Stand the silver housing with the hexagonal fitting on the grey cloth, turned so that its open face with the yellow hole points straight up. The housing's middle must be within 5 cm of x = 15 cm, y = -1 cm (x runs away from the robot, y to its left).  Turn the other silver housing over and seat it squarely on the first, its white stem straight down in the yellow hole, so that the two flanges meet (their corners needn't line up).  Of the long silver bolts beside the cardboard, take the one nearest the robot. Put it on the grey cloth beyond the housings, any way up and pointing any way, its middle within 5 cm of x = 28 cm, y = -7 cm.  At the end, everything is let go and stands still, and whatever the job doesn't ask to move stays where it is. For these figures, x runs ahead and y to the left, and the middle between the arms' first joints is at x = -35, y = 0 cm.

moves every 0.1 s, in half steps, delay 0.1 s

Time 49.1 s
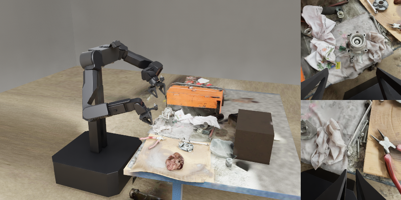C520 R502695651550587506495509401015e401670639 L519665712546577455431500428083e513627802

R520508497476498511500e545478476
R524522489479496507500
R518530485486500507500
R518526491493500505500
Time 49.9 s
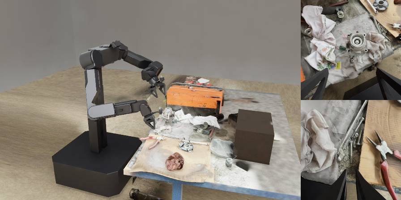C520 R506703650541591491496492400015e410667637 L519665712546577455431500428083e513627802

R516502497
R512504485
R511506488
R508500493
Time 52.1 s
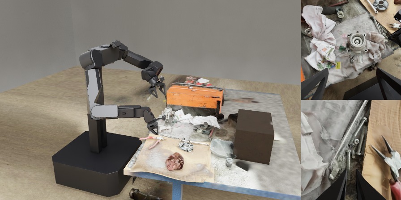C520 R512713648542590490496490401015e415666637 L519665712546577455431500428083e513627802

R510516505
R508518506
R508518504
R508516504
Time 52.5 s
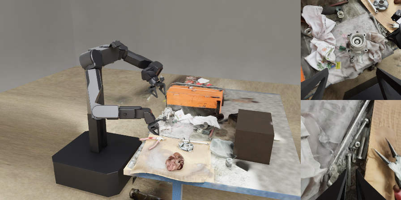C520 R513716647542590490496490401015e416666638 L519665712546577455431500428083e513627802

R506510504
R502510506
R500510506
R500510506
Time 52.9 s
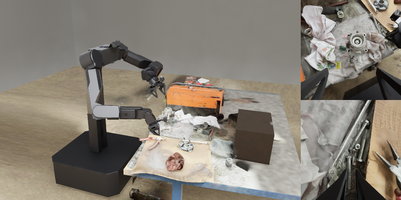C520 R514716647543590490496490401015e417666638 L519665712546577455431500428084e513627802

R500510506
R500510506
R498510507
R498510507
R498510507
R498510507
R498510507
R498510507
R498510507
R498510507
R498510507501498502484
R498510507501498502484
R496508501501500502493
R496510499501502502493
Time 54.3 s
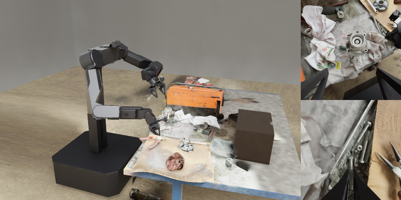C520 R514716648543590490497491400007e417666638 L519665712546577455431500428084e513627802

R496508499501502502493
R496508501
R496508501
R496508501
R496508499
R496508499
R496508499
R498506501
R497506499
R496508501
R496508501
R496508501
R496508499
R496508501
R498464505
R497420510
R531396517501490491493
R567388517503484484493
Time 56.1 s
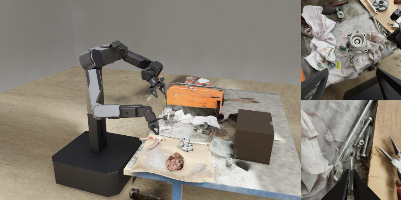C520 R513711651539592492498492400007e418666638 L519665712546577455431500428084e513627802

R583424501504484486493
R582464505504484488493
R569502503505488496493
R568510512507484495493
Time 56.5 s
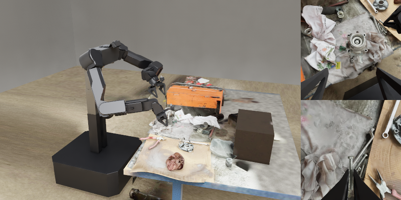C520 R529698652548588499509494401007e429660636 L519665712546577455431500428084e513627802

R571508509507484495493
R575498501505488496493
R571508509503490497493
R565522522503490497493
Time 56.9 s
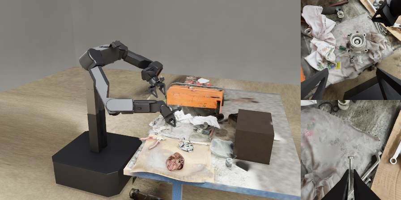C520 R543700654551585509521498402007e441655638 L519665712546577455431500428084e513627802

R556532527504490501493
R541538526
R529534517
R517534519
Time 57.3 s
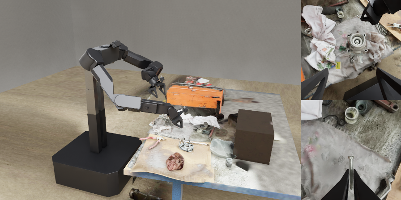C520 R554705660552584514526500403007e452650643 L519665712546577455431500428084e513627802

R513530519
R514518514
R514504510
R511504507
